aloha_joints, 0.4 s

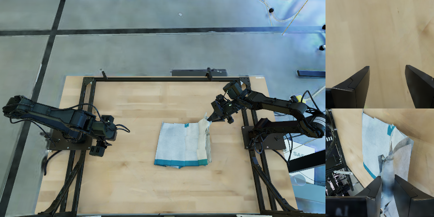R joints -44 65 25 -21 -49 50, 62 -212 108, -32 76 -57, -2 -61 -79, 12. L joints -11 52 38 -57 -1 -1, -38 279 113, -6 -31 -95, -98 18 0, 39. Camera -298 38 1049, 41 -1 -91, -1 -100 1
[-0.191, 0.909, 0.659, -0.997, -0.012, -0.017, 0.48, -0.763, 1.141, 0.435, -0.359, -0.855, 0.877, 0.15]

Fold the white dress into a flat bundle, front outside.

[-0.191, 0.909, 0.659, -0.997, -0.012, -0.017, 0.48, -0.802, 1.154, 0.344, -0.281, -0.854, 0.811, 0.00]
